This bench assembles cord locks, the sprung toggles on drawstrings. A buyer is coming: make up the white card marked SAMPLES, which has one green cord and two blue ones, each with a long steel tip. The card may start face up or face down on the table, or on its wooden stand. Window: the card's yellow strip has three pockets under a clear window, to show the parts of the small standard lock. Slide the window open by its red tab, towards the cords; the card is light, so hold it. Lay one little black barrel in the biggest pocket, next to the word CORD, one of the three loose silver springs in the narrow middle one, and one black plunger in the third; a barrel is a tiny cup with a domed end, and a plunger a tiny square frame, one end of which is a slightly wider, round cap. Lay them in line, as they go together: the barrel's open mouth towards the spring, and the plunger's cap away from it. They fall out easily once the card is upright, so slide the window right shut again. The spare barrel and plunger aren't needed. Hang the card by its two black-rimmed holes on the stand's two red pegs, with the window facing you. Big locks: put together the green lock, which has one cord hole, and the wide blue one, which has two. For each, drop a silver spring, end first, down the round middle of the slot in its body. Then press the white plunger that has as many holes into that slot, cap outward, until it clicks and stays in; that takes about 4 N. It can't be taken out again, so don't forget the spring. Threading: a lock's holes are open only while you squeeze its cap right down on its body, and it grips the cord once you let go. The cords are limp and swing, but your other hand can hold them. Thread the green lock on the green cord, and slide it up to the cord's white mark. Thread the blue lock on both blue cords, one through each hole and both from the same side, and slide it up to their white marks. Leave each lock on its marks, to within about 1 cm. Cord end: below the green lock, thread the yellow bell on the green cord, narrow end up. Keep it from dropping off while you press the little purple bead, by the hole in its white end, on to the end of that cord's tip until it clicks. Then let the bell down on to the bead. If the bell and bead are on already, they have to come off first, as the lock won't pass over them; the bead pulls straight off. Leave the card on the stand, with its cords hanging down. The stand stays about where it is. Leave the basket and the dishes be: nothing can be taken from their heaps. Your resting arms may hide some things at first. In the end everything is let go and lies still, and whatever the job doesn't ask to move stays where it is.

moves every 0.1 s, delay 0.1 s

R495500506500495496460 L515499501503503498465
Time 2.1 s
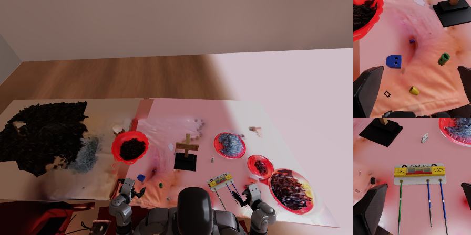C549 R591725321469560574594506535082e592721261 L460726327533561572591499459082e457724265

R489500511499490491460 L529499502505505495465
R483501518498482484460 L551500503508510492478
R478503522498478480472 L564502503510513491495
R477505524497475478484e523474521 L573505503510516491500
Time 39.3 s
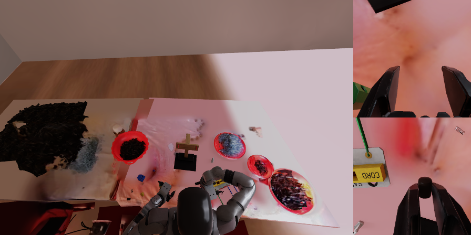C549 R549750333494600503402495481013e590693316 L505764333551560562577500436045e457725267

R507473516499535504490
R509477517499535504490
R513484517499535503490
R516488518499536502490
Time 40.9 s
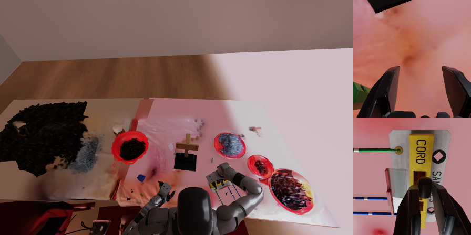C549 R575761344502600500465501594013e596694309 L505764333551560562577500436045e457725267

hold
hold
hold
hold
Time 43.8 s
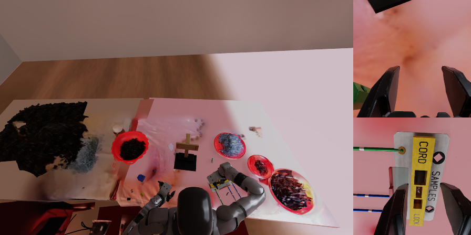C549 R572756342497600500453499588035e597692308 L505764333551560562577500436045e457725267

R473485489503465503500
R474486488503465503500
R476488485503465503500
R479490484503465503500
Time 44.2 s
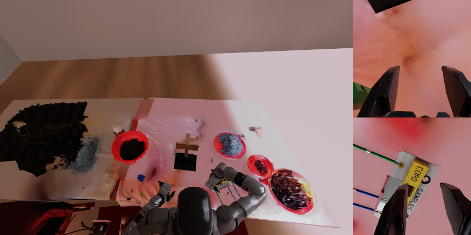C549 R563751338493600500422494563035e597689308 L505764333551560562577500436045e457725267

R481492482503464502500
R483494481503464502500
R485497479502464501500
R487500478502464501500
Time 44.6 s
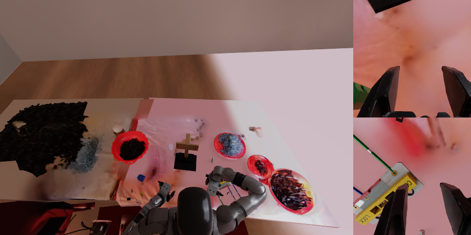C549 R557749332490600499404491526035e597689309 L505764333551560562577500436045e457725267

R490503477502464500500
R493506476502464500500
R496509477501464499500
R499511478501464498500
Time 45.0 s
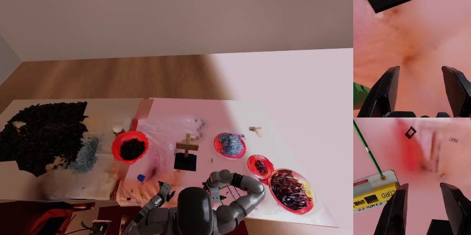C549 R553750325491600497402490484035e596690310 L505764333551560562577500436045e457725267

R504514478501464497500
R506517479502464497500
R509519482502466496500
R510519485503467496500
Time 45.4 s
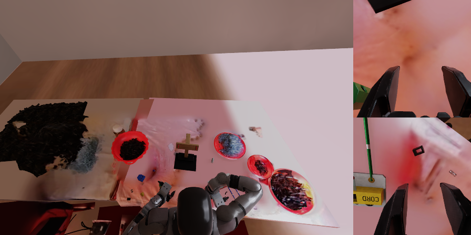C549 R554756318495600496416494446035e594692312 L505764333551560562577500436045e457725267

R510516489502474496500
R508513492502479497500
R504508495501488498500
R502504497500494499500
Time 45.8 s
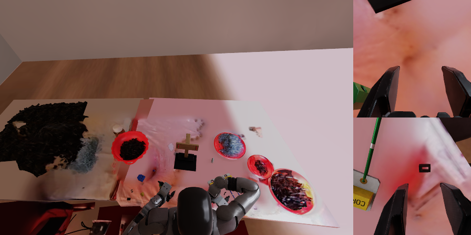C549 R557760315500600499432499426035e594695312 L505764333551560562577500436045e457725267

R500502497
R500501497
R500501498
R500501498
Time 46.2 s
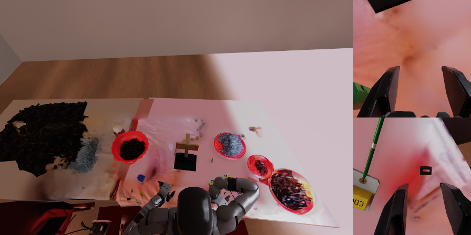C549 R557761314500600498433498425035e593696312 L505764333551560562577500436045e457725267

R500501498
R499501498
R499501498
R499501498
R500501498
R500501498
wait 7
R499508499502500501500
R499515498503500502500
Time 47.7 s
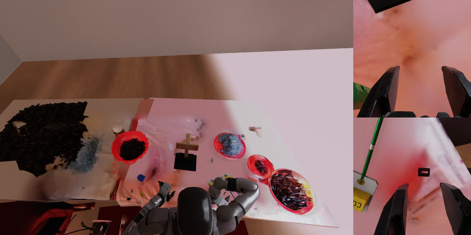C549 R557761314500600498434498425035e593697312 L505764333551560562577500436045e457725267

R499520500504500502500
R499520502504500502500
R500516503503500501500
R501511504
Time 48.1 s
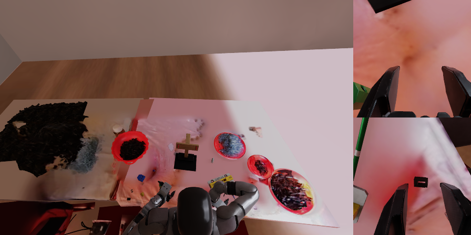C549 R556768313497600501434499425035e594701310 L505764333551560562577500436045e457725267

R501505503
R501502501
R501502501
R501502501
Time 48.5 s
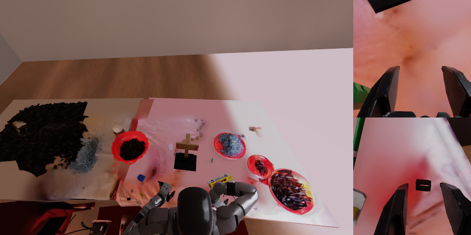C549 R556769314497600502435499424035e594702310 L505764333551560562577500436045e457725267

R501502501
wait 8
R501501500500501500472
R501501500500500500472
R502500501501501499484
R502500501501501499492
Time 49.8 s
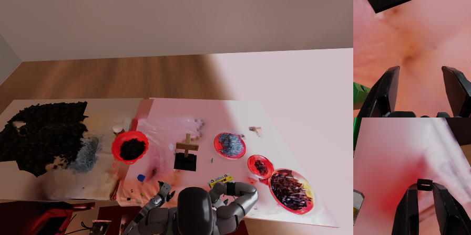C549 R556769313496600501434498425015e594702310 L505764333551560562577500436045e457725267

R502500501501501499492
R502501501500500499492
R502501500
R502501500
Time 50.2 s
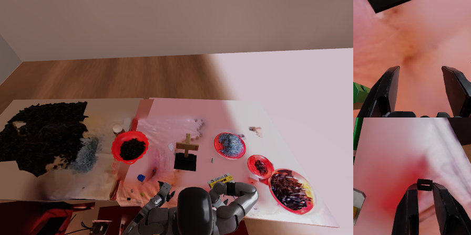C549 R556769314497600502434499425015e594701310 L505764333551560562577500436045e457725267

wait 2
R502494500
R502487500
R501477504494504502490
R499471508488508505490
R499475514482515508490
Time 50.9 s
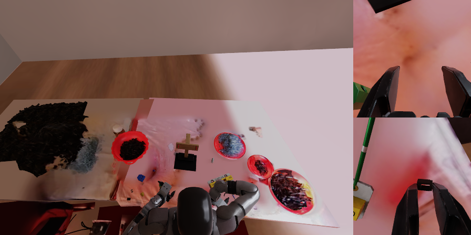C549 R557763316496600498432496427015e594698311 L505764333551560562577500436045e457725267

R499482516478521510490
R501486519478526509490
R501486522479528508490
R501487521482530506490
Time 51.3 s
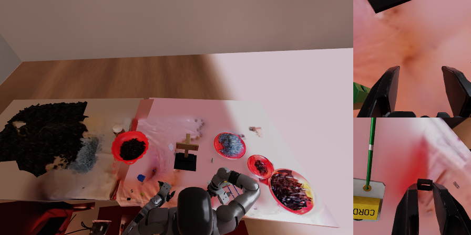C549 R557758322482595476417472452015e592694314 L505764333551560562577500436045e457725267

R502488521483531504490
R503488520486532502490
R503488520488533501490
R504489519490535500490
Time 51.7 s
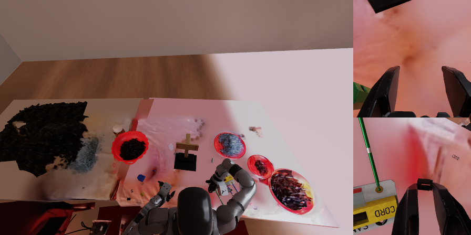C549 R559755328470590468407465490015e590692317 L505764333551560562577500436045e457725267

R503491519491535499490
R504492520494536498490
R506493519496536496490
R506494518497537495490
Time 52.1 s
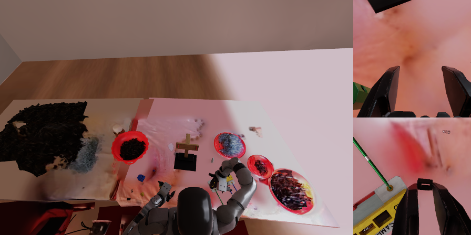C549 R562753334461589474410470532015e590689316 L505764333551560562577500436045e457725267

R504494516498536495490
R505495516499536495490
R506496515500535494490
R507497515500535493490
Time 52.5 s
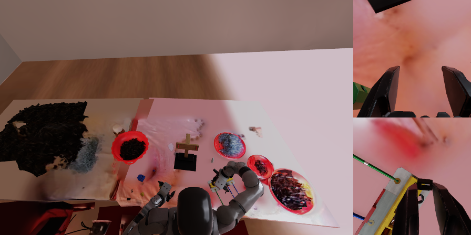C549 R565752338460591489429477567015e594684311 L505764333551560562577500436045e457725267

R507497514501535493490
R508498513501535493490
R509498512501535492490
R510499511501534492490
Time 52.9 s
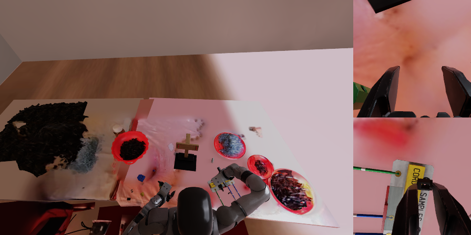C549 R569752341468595504459482590015e597680307 L505764333551560562577500436045e457725267

R511499511501535492490
R512499510501535492490
R513499510500535492490
R513498510500535492490
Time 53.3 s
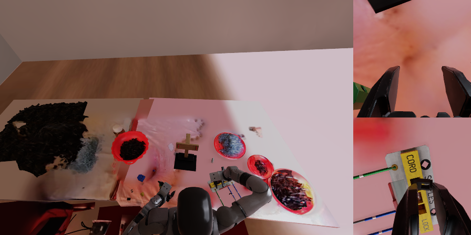C549 R573753343482597514497485599015e597678306 L505764333551560562577500436045e457725267

R513499509500535493490
R513499508499535494490
R513499507498535494490e491498512
R514500507497535495490e490500513
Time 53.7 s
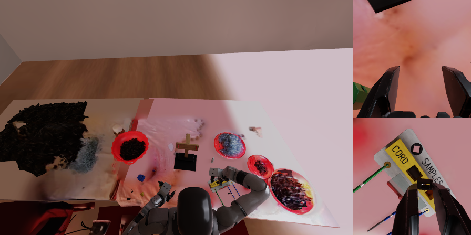C549 R577754344497599516535486593015e595678309 L505764333551560562577500436045e457725267

R515500507496536496490
R516501506496536498490
R514501506495536500490
R514501506494535502490
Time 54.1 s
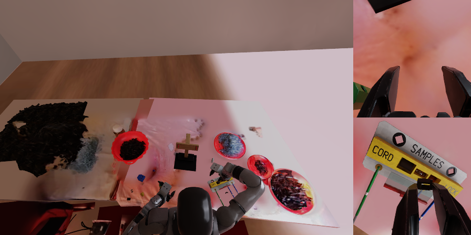C549 R582755344507599508569490572015e592680313 L505764333551560562577500436045e457725267

R513501507494535503490
R513504507495533504490
R513507506496530505490
R508509506498519504490
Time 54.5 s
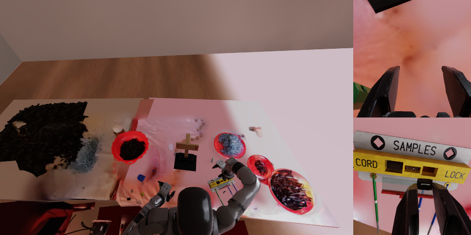C549 R586758344505600496591497542015e590684316 L505764333551560562577500436045e457725267

R504509506501509502490
R501505505502503501490e502510499
R501500506502502501490e503507498
R501496508
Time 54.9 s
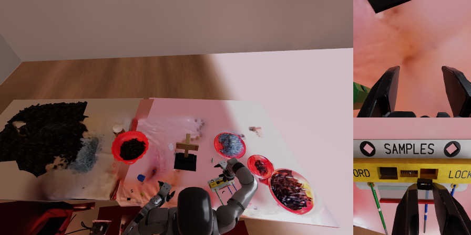C549 R586762343501600493594501535015e589687317 L505764333551560562577500436045e457725267

R503494509503501499490
R502496506
R502497505
R502497504
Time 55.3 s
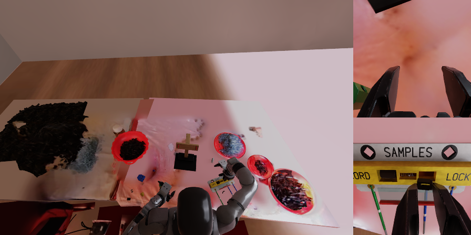C549 R586761344502600495594500535015e589688317 L505764333551560562577500436045e457725267

R501497504
R501497504
R502497504
R501497504
R501497504
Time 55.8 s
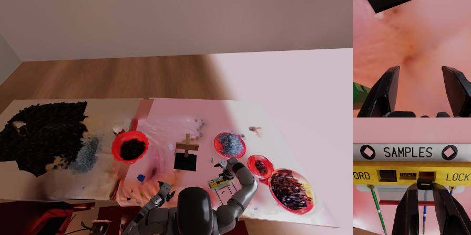C549 R586761344502600495594500535015e589688317 L505764333551560562577500436045e457725267

R502497504
R501497504
R501497504
R502499503502500500490
R503501503502500501490
R503502503
R504502504503500501490
R504501504
